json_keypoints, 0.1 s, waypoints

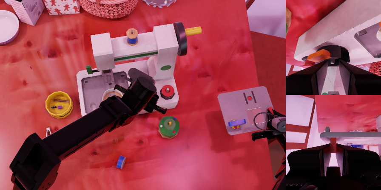R 287 -417 170, 85 14 -51, -16 99 0, 8. L 392 -69 82, 55 -32 -77, 51 86 1, 22. Camera -13 -43 1106, 36 -1 -93, -3 -100 0
{"right": {"points": [185.2, -433.1, 230.6, 289.5, -430.6, 169.8, 285.1, -403.2, 169.7]}, "left": {"points": [325.7, -30.4, 174.7, 402.7, -50.6, 82.4, 380.9, -87.0, 81.9]}}

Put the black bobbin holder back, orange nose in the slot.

{"right": {"points": [185.4, -432.3, 231.2, 288.7, -426.7, 169.6, 285.6, -407.0, 169.5]}, "left": {"points": [327.7, -31.0, 174.6, 400.5, -55.6, 80.9, 382.5, -85.1, 81.0]}}
